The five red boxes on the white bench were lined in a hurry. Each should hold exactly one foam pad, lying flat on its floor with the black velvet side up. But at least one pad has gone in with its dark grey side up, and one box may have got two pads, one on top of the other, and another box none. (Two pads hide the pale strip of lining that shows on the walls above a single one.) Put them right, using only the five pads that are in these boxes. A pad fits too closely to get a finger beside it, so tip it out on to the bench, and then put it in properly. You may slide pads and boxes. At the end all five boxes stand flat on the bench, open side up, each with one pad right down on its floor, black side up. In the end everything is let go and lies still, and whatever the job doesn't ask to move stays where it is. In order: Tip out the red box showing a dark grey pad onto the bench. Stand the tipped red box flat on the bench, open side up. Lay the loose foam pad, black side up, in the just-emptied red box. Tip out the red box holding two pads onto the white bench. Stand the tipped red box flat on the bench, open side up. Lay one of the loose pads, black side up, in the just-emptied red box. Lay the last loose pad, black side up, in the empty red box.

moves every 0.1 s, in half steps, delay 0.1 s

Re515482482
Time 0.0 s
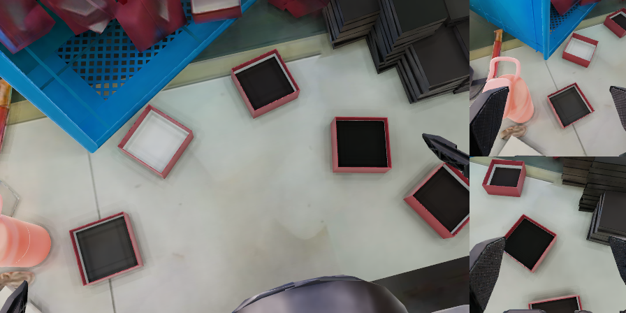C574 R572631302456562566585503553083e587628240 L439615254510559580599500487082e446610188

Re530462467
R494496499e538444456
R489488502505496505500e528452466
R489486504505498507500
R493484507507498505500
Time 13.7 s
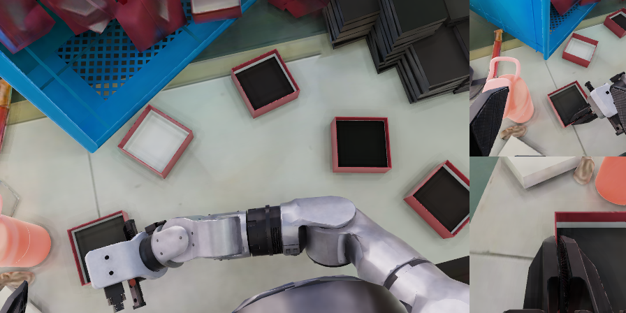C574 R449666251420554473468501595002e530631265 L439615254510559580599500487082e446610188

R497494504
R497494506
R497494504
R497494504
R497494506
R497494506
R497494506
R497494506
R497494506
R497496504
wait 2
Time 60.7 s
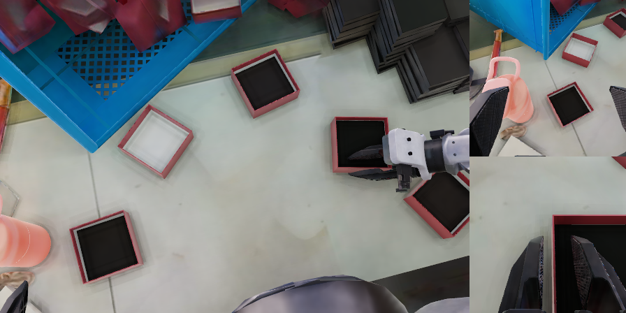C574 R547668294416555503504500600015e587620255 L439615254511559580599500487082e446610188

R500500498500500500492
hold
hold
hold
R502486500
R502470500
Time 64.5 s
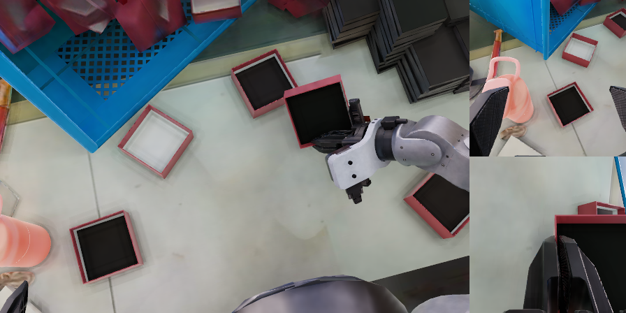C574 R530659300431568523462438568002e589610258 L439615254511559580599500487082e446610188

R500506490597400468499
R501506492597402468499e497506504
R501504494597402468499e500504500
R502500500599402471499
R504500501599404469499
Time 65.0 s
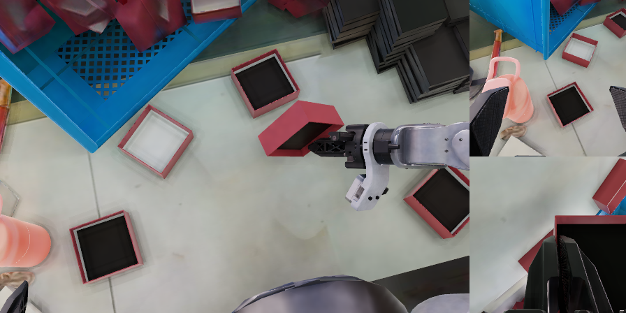C574 R530660297429567520430433474002e588610260 L439615254511559580599500487082e446610188

R484504511579434467499
R458506519559462466499
R441510522542482467499
R446512521534490467499
R469512513523494476499
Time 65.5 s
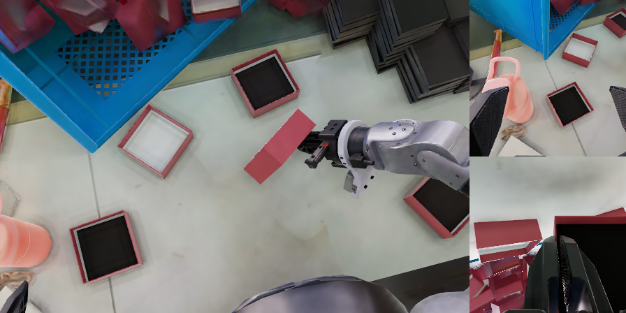C574 R523662301436572527439474425002e585613263 L439615254511559580599500487082e446610188

R476510512520496479499
R477508514520496481499
R467504512519494483499e470500529
R478504512517494485499e475494526
R486504508510496488499
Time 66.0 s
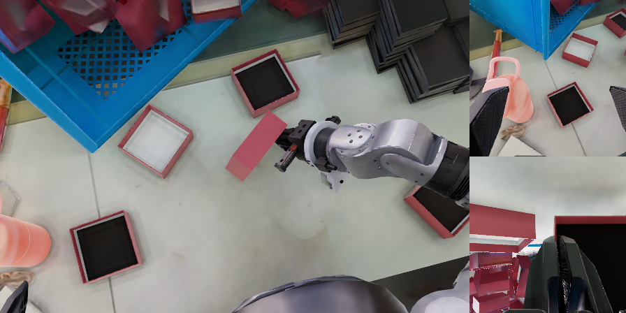C574 R517664303446576535439493421002e579616268 L439615254511559580599500487082e446610188

R492510501508498499499
R498508502511498508499
R498508502514498513499
R497504504516498513499
R495502503516498515499e512496492
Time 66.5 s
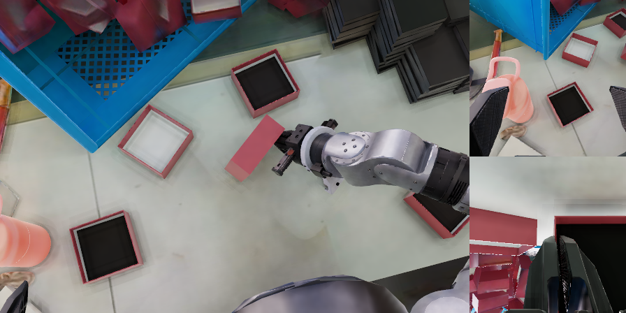C574 R517667303445574539439497421002e579617268 L439615254511559580599500487082e446610188

R495500503514498513499e509488497
R494500501511496508499
R492498499506496503499
R496494501506496501499
R496494501
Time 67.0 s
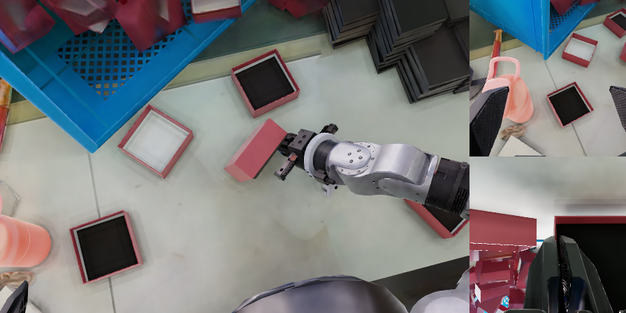C574 R517668303441568543439497421002e580616267 L439615254511559580599500487082e446610188

R496494501
R494494501
R494494501
R496496501
R496496501
R496496501
R496496499
R494494499
R494494501
R496496501
R496496501
R494512501498496489499
R489528502491496480499
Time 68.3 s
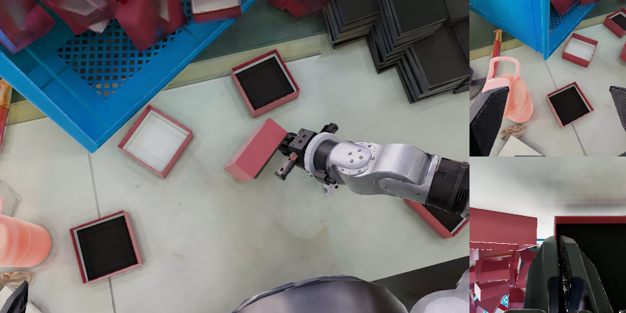C574 R517668304441568543439498420002e580616267 L439615254511559580599500487082e446610188

R492528501493496483499
R500522498496498489499
R502508500e494488509
Re496488509
R500504498500498498514
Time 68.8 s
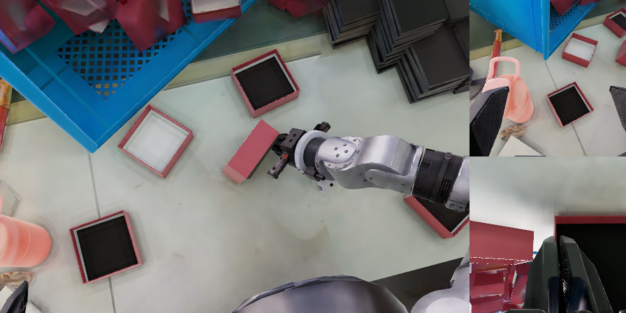C574 R515672304445574539441499419002e576616270 L439615254511559580599500487082e446610188

R500504498500500500511
R500502500502498498507
hold
hold
hold
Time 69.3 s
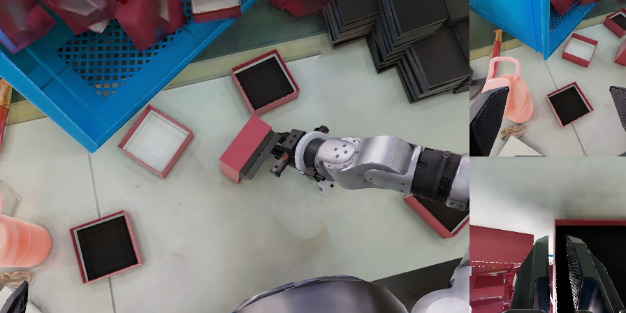C574 R516673304446574539441499420012e576615271 L439615254511559580599500487082e446610188

R510492492
R519486483
R524486490
R518490503
R520492524
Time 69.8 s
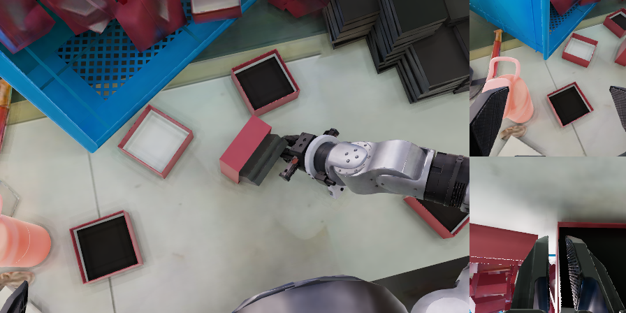C574 R520671302446575540441500420012e579613269 L439615254511559580599500487082e446610188

R528494537e503474507
R525494533e501474508
R515498519
R506504501
R503496505
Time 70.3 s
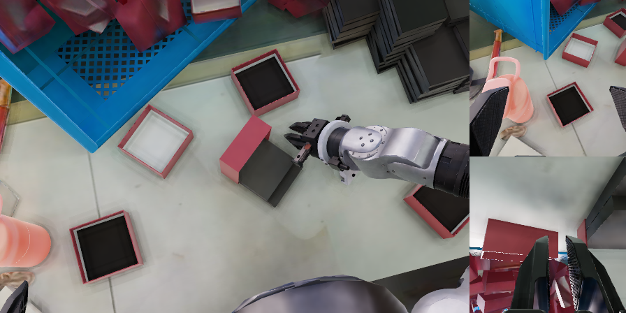C574 R524671307446574540441501419012e580610270 L439615254511559580599500487082e446610188

R498492502
R496492497
R488488490500500502520e497484506
R482484485502500502520e497484508
R481486480501500504512
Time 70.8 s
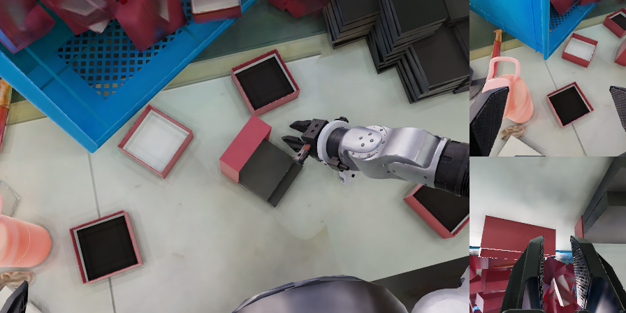C574 R523669307445574540441500419025e580609270 L439615254511559580599500487082e446610188

R483494479
R486490487
R490492488
R490492488
R489492492502500502500
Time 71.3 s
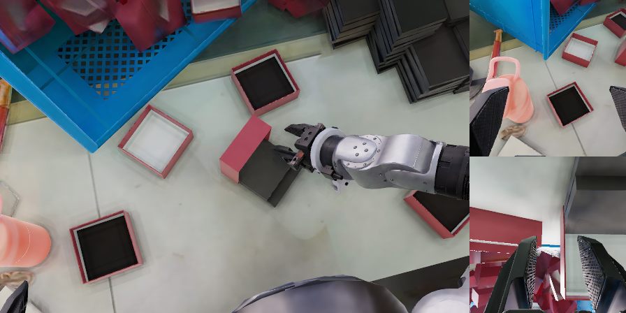C574 R520667303444573540441499419032e580607271 L439615254511559580599500487082e446610188

R489492494
R489492494
R493494495
R494496497e495492505
R496496499e495492505
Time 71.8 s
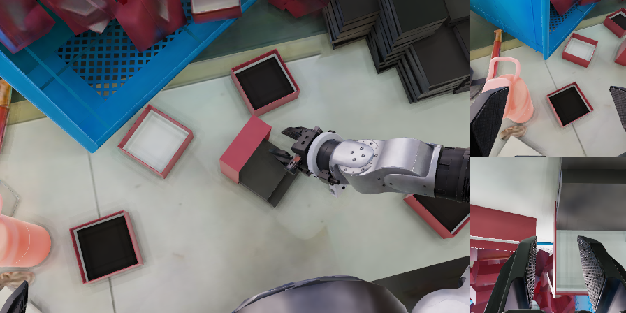C574 R518666302444572541441499419032e580607271 L439615254511559580599500487082e446610188

hold
hold
hold
hold
R490500508
R481500515
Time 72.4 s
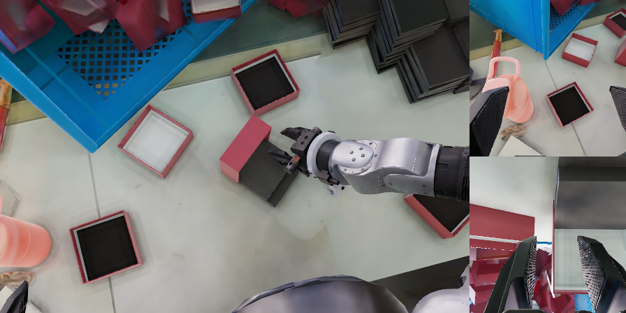C574 R518666302443572540441499419032e579607271 L439615254511559580599500487082e446610188

R478504520500502500500
R480504521
R487502516
R494500511
R499498506500502500468
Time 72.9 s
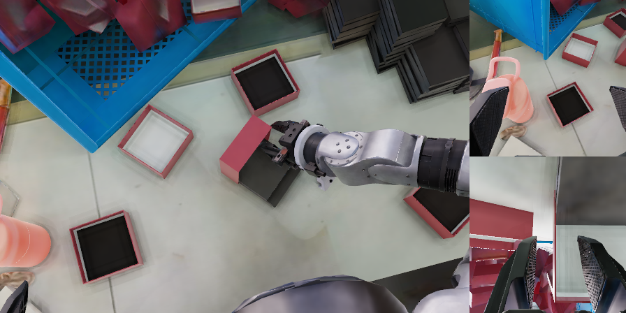C574 R514667305444572541441499419032e576608274 L439615254511559580599500487082e446610188

R495498503500500500468
R496498501500500500481
R495498503
R498498502
hold
R497486504
R495470503
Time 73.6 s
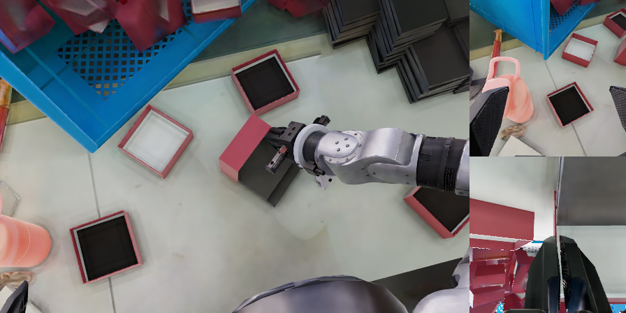C574 R514667305444572541440499420002e575608274 L439615254511559580599500487082e446610188

R488460508
R484460511
R475472516
R470484519
R467490525
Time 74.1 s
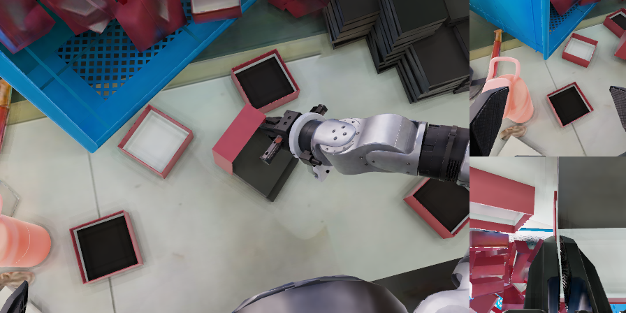C574 R511660307444572541441499420002e574605276 L439615254511559580599500487082e446610188

R473490528
R478490522
R480476519
R478462519
R481468513
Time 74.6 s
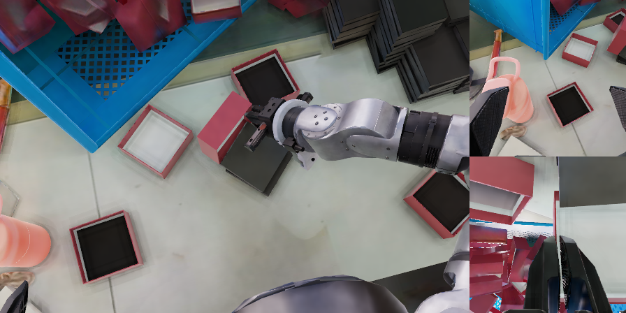C574 R506658312445572541440500420002e569605278 L439615254511559580599500487082e446610188

R489484506
R496494501
R495492503
R495492503
R495492503
R495492503
R495492503
R495492503
R495492503
R495492503
R495494503
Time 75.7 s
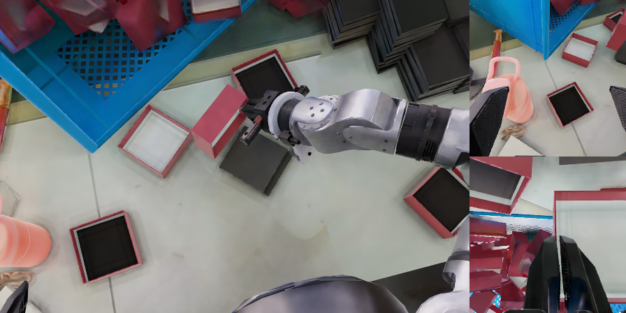C574 R505655312444572541440499420002e568603279 L439615254511559580599500487082e446610188

R497496504
hold
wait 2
R521494494491502506499
R545490488482504511499
R560492482473506514499
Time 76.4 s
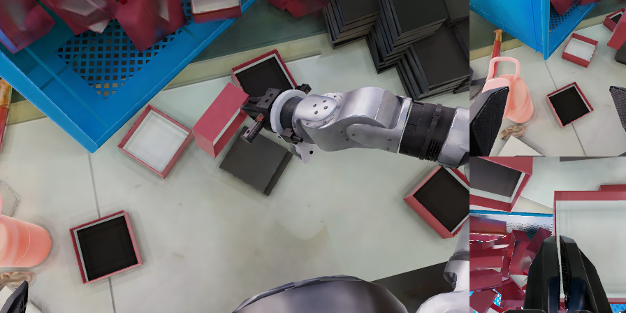C574 R507654313443572540439496421002e569602278 L439615254511559580599500487082e446610188

R557498476471504515499
R536502482451536526499
R516502489433570537499
R497502493419594545499
R498500498417602546499
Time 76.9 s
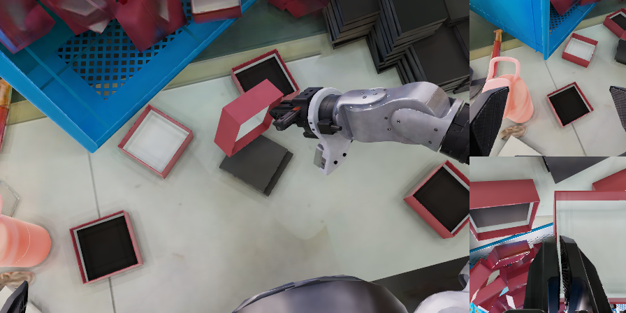C574 R515653309440573532425462446002e577601274 L439615254511559580599500487082e446610188

R498498500414602548499
R500498502414602548499
R498496500415602546499
R498498498413602545499
R501500496413602545499e502538488
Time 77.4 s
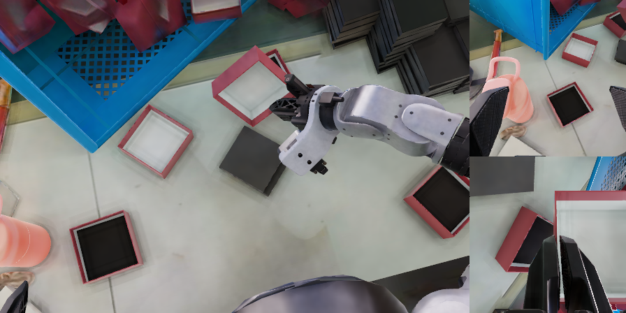C574 R514651311440572534439431539002e579606271 L439615254511559580599500487082e446610188

R503502496413602545499e497544491
R530504491431570533499
R559508486449536522499
R564512485467512514499
R558510484471506515499
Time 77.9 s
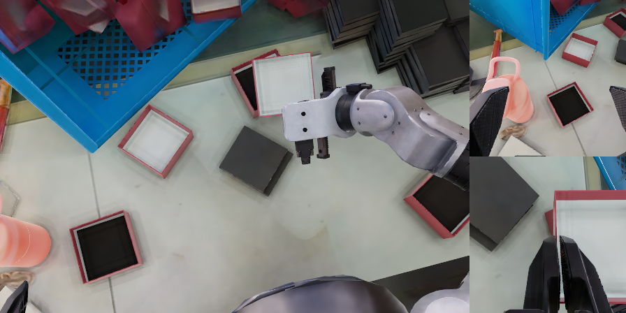C574 R521653311440575529491458590002e582611267 L439615254511559580599500487082e446610188

R562510481471506515499
R560510482473506514499
R560510482473504516499
R567514479469504515499
R564514483474506512499
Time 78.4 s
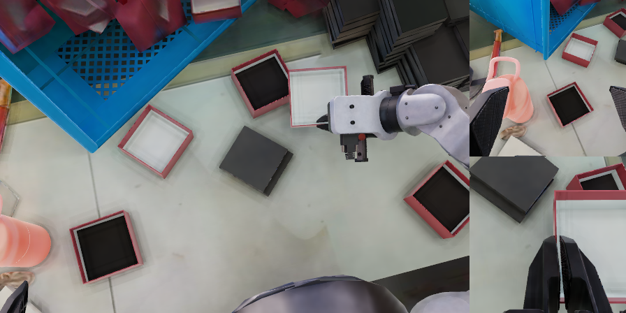C574 R534656308434573516498477597002e587610262 L439615254511559580599500487082e446610188

R558520484476506510499
R551528485478504508499
R549534486478504508499
R543530485481504507499
R537524486485504503499
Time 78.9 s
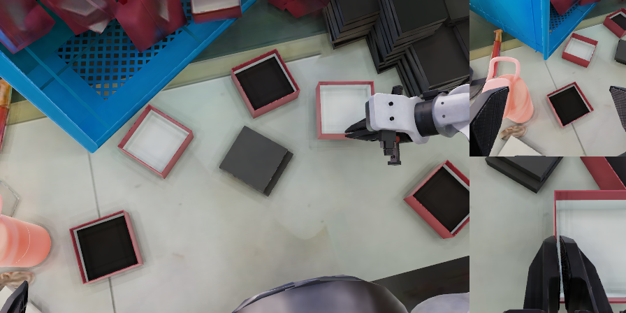C574 R545661305429570507503494600002e587613260 L439615254511559580599500487082e446610188

R526518488489502502499
R514518490494500501499
R508520491
R505520493
R507522493
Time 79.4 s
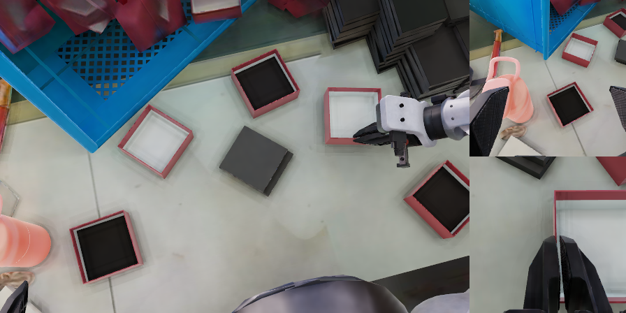C574 R549665305427569505505498600002e585616261 L439615254511559580599500487082e446610188

R507522493
R505520493
R506520491
R506516491
R506512491
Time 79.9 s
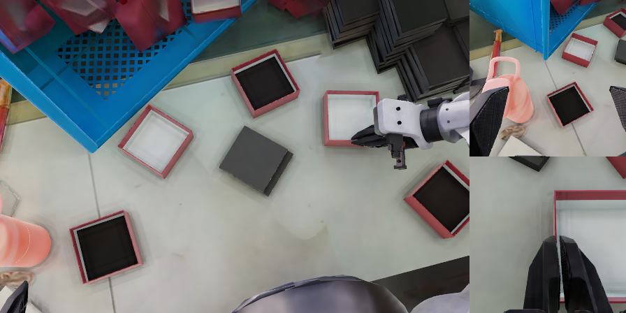C574 R549668305427569505505498600002e584618261 L439615254511559580599500487082e446610188

R506508491
R504506491
R504506491
R504506491
R504506491
R504506491
R504506491
R504506491
R506506491
R504506491
R504506491
R504506491
R506506491
R506506491
R505506493
R505506493
R505506493496500499515
R503506492496500499515
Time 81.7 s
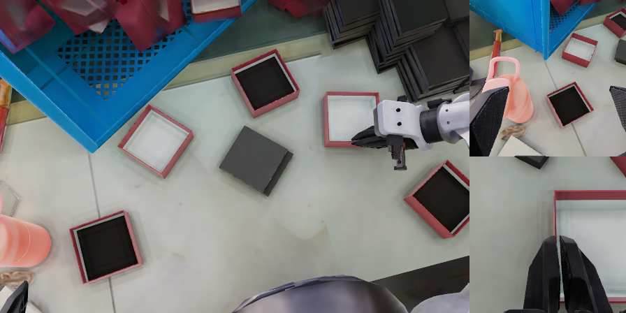C574 R549668305428569504504498600003e584618261 L439615254511559580599500487082e446610188

R503506492496500499511
R501504494
R501504494
R501504494
R501504494
R501482494
R501460496
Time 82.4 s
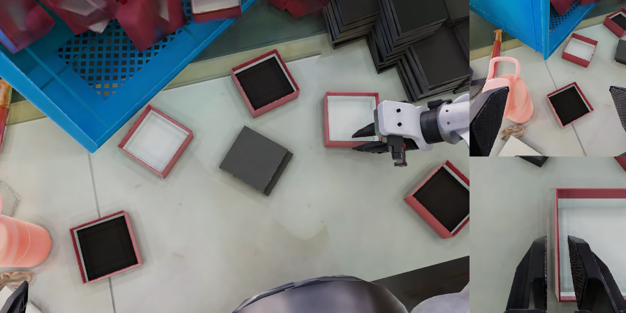C574 R549668304428569504504499600016e584618261 L439615254511559580599500487082e446610188

R501448496
R499454496
R469474490501514504500
R439492487503528509500
R447500489501522506500
